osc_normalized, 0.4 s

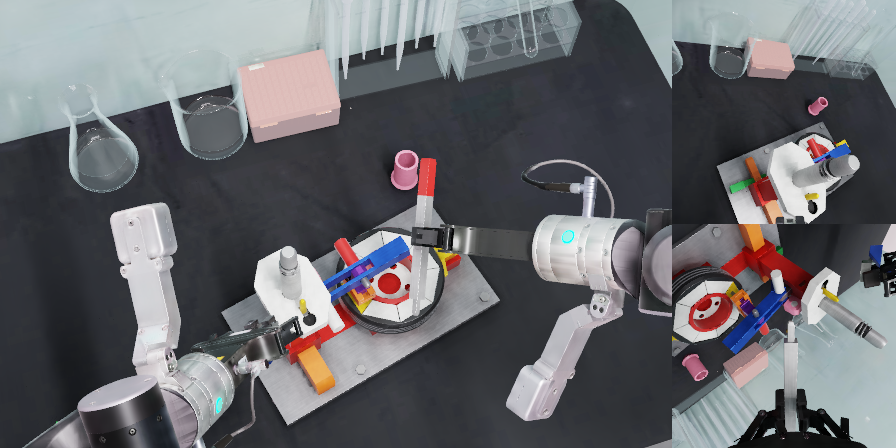R 459 -90 238, 51 60 -62, -8 75 66, 11. L 418 85 200, 53 -41 -74, -15 -91 40, 10. Camera 93 86 1089, 42 -10 -90, -23 -97 0

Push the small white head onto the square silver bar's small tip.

[-0.003, 0.002, -0.005, 0.000, 0.000, 0.000, 1.00, -0.181, -0.611, 0.031, -0.394, -0.089, -0.553, 1.00]
